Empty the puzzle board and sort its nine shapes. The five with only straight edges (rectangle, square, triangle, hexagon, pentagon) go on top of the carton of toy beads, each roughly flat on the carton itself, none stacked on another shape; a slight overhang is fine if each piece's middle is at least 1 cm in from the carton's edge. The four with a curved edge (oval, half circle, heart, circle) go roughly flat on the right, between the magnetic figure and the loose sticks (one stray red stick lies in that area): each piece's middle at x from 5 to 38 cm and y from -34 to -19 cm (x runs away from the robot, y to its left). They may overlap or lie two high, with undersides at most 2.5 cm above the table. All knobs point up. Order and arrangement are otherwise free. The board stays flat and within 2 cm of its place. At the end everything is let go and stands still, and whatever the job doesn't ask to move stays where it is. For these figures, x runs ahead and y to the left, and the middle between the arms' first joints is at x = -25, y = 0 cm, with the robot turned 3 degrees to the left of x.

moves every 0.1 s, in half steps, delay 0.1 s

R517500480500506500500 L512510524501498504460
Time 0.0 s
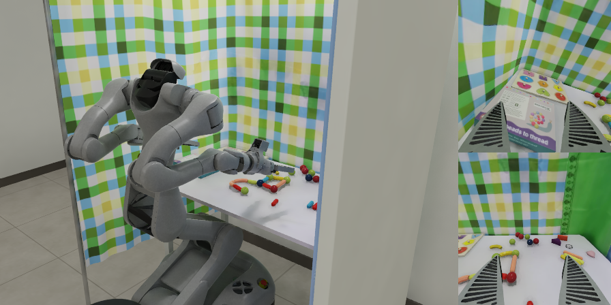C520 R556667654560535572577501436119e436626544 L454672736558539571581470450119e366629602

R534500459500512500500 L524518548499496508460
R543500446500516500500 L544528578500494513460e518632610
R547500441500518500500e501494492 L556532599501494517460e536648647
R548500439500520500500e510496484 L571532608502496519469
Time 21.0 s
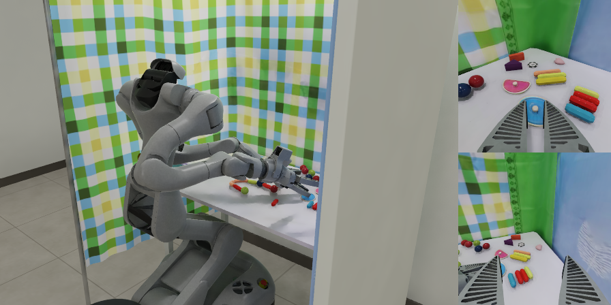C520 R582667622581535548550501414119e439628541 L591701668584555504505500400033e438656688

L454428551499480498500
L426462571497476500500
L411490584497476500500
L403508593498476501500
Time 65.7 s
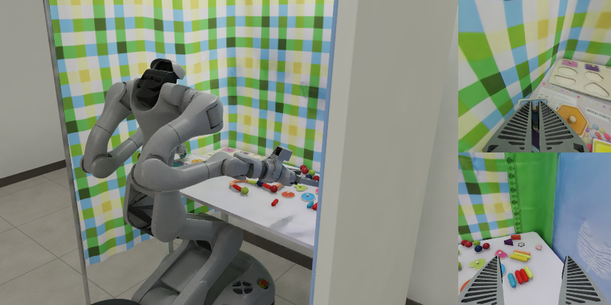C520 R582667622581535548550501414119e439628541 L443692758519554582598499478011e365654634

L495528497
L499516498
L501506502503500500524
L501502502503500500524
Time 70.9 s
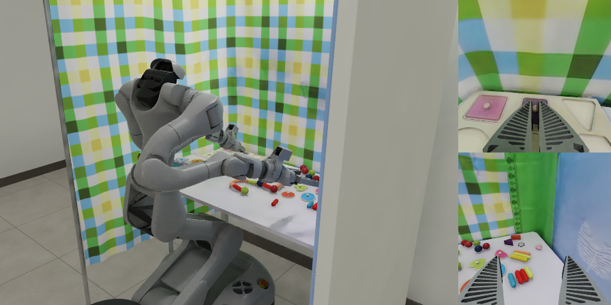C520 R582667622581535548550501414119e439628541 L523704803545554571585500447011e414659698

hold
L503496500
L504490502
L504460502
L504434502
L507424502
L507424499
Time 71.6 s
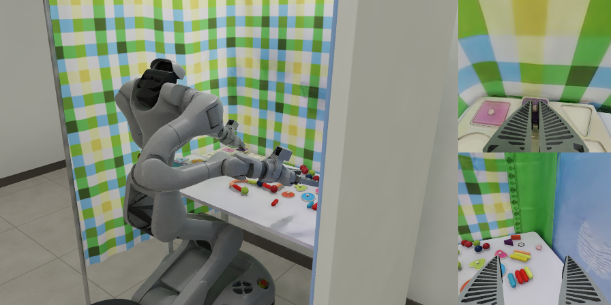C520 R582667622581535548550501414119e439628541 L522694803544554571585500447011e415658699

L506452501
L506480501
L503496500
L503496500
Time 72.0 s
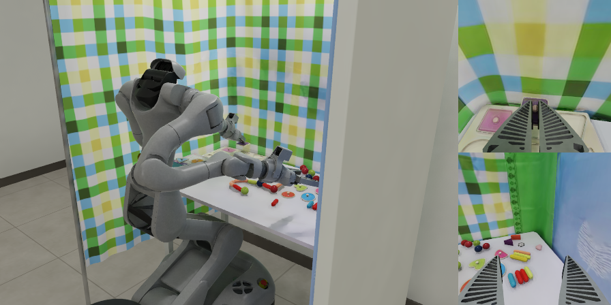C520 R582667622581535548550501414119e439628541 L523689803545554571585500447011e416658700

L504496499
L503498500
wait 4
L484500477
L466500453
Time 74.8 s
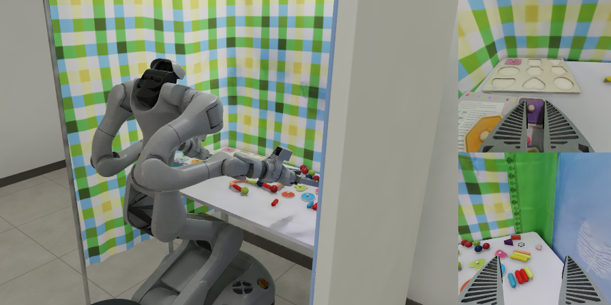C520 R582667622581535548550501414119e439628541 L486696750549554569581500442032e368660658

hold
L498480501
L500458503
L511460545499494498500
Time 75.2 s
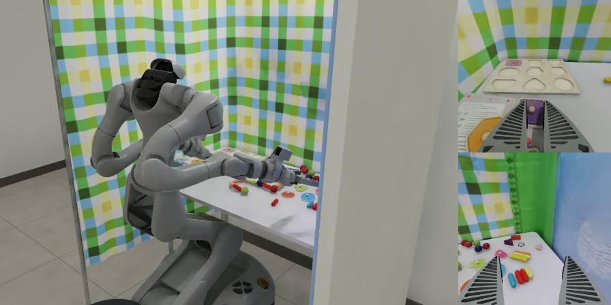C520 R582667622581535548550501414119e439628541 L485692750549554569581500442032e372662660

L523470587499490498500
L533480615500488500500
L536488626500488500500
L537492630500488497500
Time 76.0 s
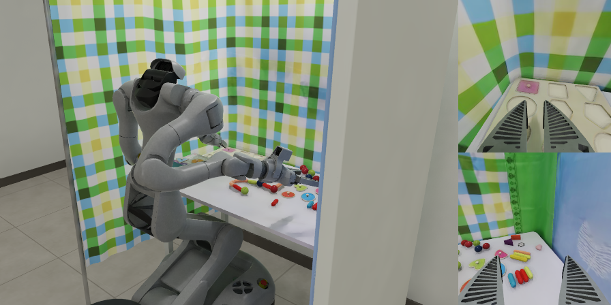C520 R582667622581535548550501414119e439628541 L496692796537555575590500456032e399664686

L527514602502490499500
L520514577502492499500
L516508557502494499500
L509502529
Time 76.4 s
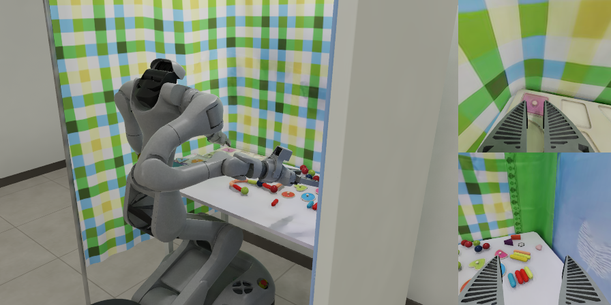C520 R582667622581535548550501414119e439628541 L500696812533555577592500461032e406661696

L505496512
L503494503
L503494503
L501496502
L501496502
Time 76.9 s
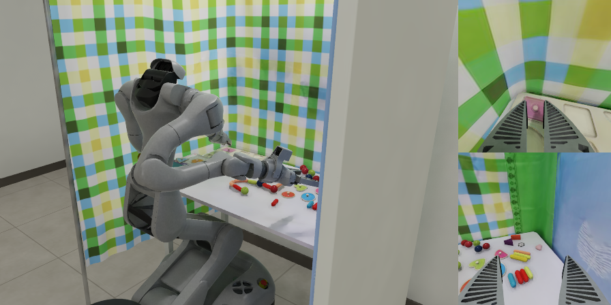C520 R582667622581535548550501414119e439628541 L501696813533554577592500461032e407660698

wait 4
L506520516
L511540529
L506540523
L502530512
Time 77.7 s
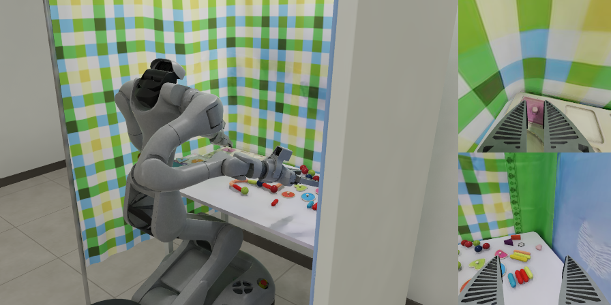C520 R582667622581535548550501414119e439628541 L502701817533554578592500461032e408659699

L500518503
L498512501
L498508501500500500487
L497506500500500500487
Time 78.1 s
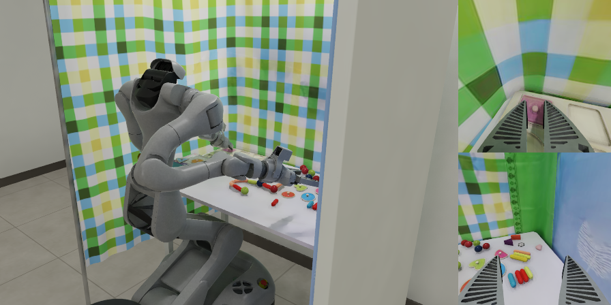C520 R582667622581535548550501414119e439628541 L503704817533554578592499461026e408659700

L499504498500500500494
L499504498
L499504498
L499504498
L499504498500502500490
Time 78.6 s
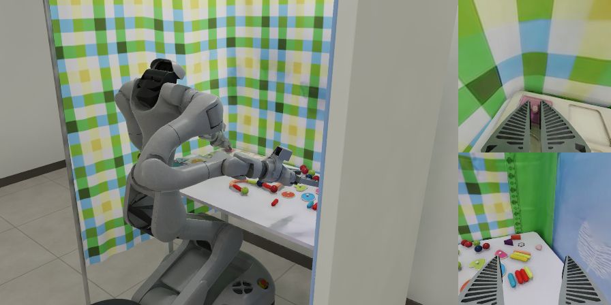C520 R582667622581535548550501414119e439628541 L503704817533554578592499461018e408659700

L499504498500500500490
hold
hold
hold
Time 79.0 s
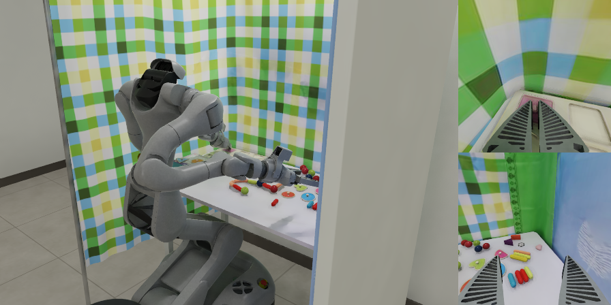C520 R582667622581535548550501414119e439628541 L502704817533553578592499461011e408659700

hold
L501494502
L503488503
L504462502
L504436502
L506424501
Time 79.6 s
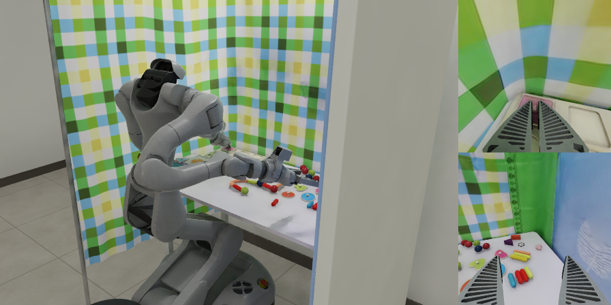C520 R582667622581535548550501414119e439628541 L502698818532554578592500462011e409658700

L506424501
L506452501
L506480498
L503496497
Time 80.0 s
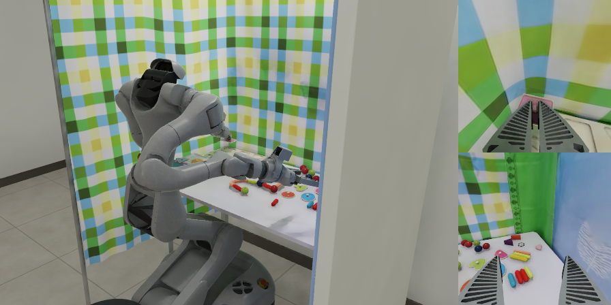C520 R582667622581535548550501414119e439628541 L503689818532553578592500462011e411657702

hold
hold
hold
hold
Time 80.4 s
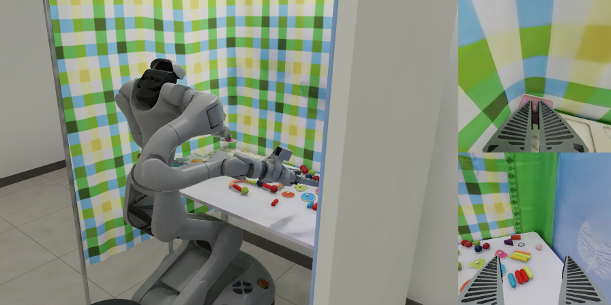C520 R582667622581535548550501414119e439628541 L503689818533554578592500462011e410657702

hold
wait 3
L479500481
L460500461500498500500
L432508434498496501500
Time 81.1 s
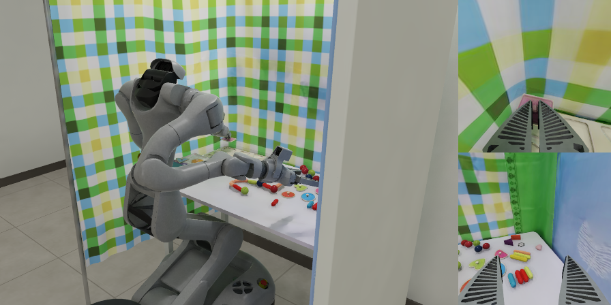C520 R582667622581535548550501414119e439628541 L499687815532553578593499462011e407659697

L417510415498494501500
L408514407498494501500
L407514403498494501500
L404514403497494503500
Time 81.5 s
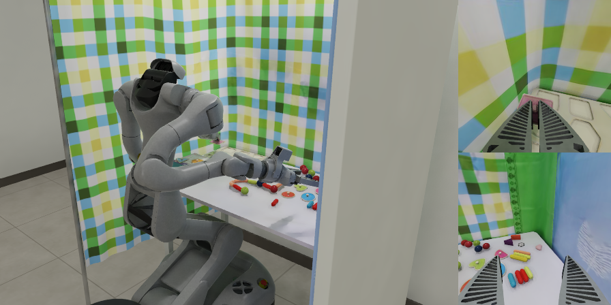C520 R582667622581535548550501414119e439628541 L482686798529552580594499466011e396665682

L404514403497494503500
L410514411498494501500
L418514417498494501500
L434522435
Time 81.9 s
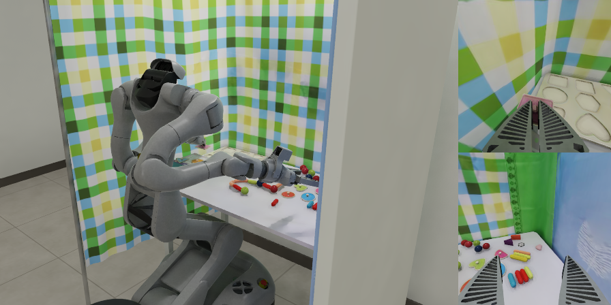C520 R582667622581535548550501414119e439628541 L464687781525553581595500470011e384666664

L445530447497496500500
L466536471
L484538490
L496528498
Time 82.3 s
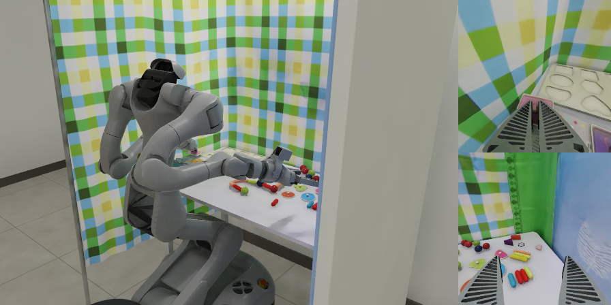C520 R582667622581535548550501414119e439628541 L457694774524554580596499472011e375663655

L497516500
L498506501503500500524
L498504501503500500524
L498502501501500502514e505502491
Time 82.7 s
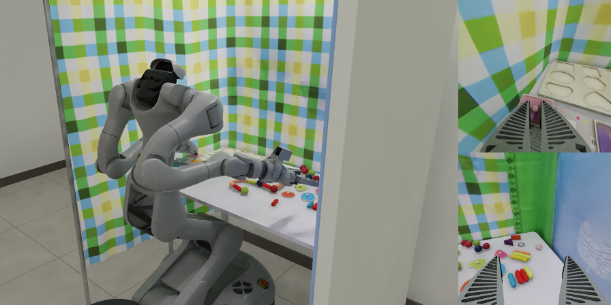C520 R582667622581535548550501414119e439628541 L457696774524554581596499472031e374663654

Le506502492
hold
hold
hold
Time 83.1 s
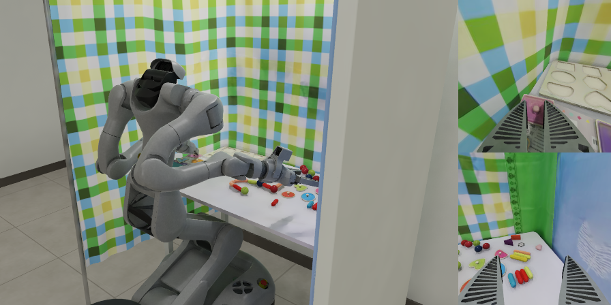C520 R582667622581535548550501414119e439628541 L457696774524554581596500472033e374663653

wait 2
L500480500
L500460500
L495436473502502499540
L494420445503506497540
L484434412503508497540
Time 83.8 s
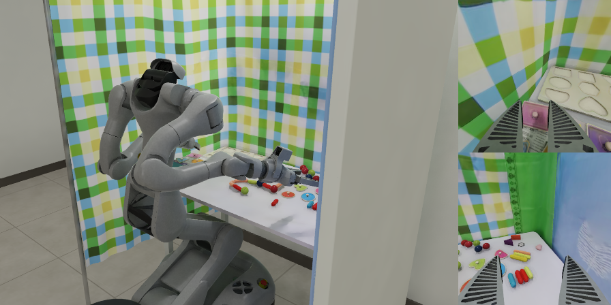C520 R582667622581535548550501414119e439628541 L457683769526552581595499470069e373661649

L478452389503508500540
L476466390503508500530
L475470407503506500513
L481480427e436436451
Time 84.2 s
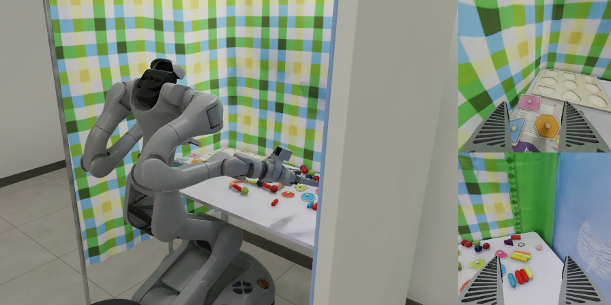C520 R582667622581535548550501414119e439628541 L454674749532549581593499464109e361652638

L484486446501504502500
L488492473
L497500490e492488491
hold
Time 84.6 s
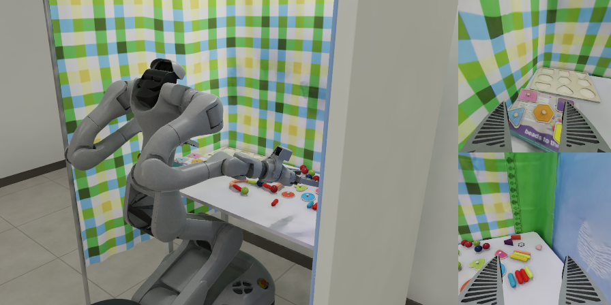C520 R582667622581535548550501414119e439628541 L452672742533549581593500463109e353644633

hold
hold
hold
hold
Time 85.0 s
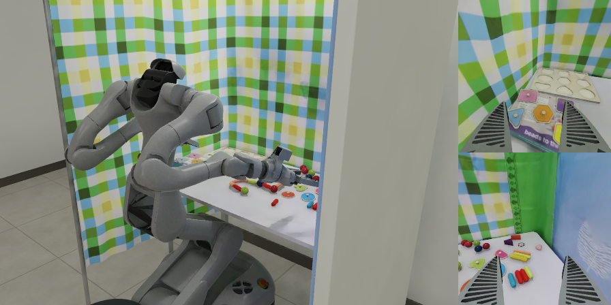C520 R582667622581535548550501414119e439628541 L452672742533549581593500463109e353644633

hold
hold
hold
hold
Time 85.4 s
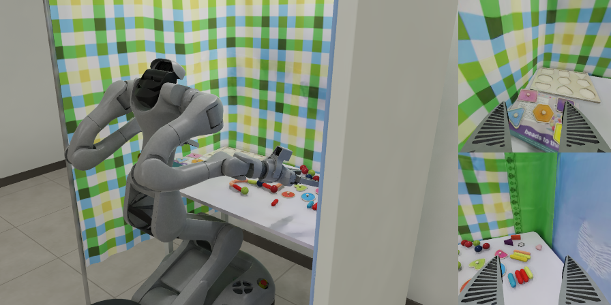C520 R582667622581535548550501414119e439628541 L452672742533549581593500463109e353644632

hold
hold
hold
hold
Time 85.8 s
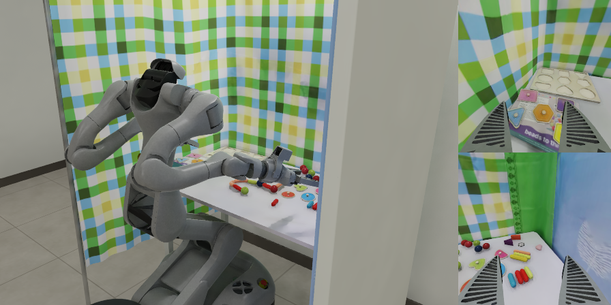C520 R582667622581535548550501414119e439628541 L452672742533549581593500463109e353644632

hold
hold
hold
hold
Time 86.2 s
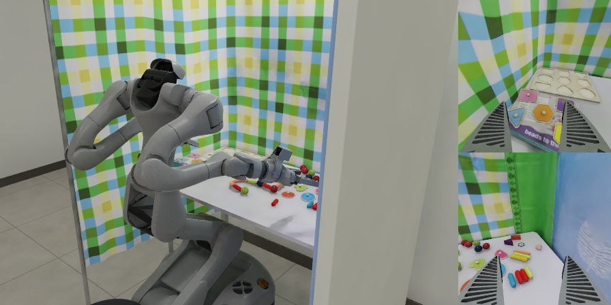C520 R582667622581535548550501414119e439628541 L452672742533549581593500463109e353644632

done
